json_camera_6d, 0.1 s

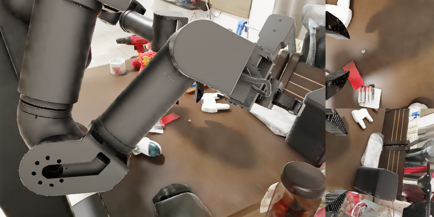R 262 -21 605, 56 14 82, 72 41 -56, 105. L 91 -30 950, 1 83 56, -98 11 -15, 68. Camera 598, -1 -83 -56
{"right": {"position": [0.262, -0.021, 0.605], "rotation": [0.419, -0.899, -0.128, 0.715, 0.414, -0.563], "gripper": 0.105}, "left": {"position": [0.091, -0.030, 0.950], "rotation": [0.181, 0.553, -0.813, -0.983, 0.107, -0.146], "gripper": 0.068}}

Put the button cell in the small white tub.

{"right": {"position": [0.262, -0.021, 0.605], "rotation": [0.419, -0.899, -0.128, 0.715, 0.414, -0.563], "gripper": 0.105}, "left": {"position": [0.098, -0.027, 0.943], "rotation": [0.215, 0.549, -0.808, -0.977, 0.125, -0.175], "gripper": 0.067}}
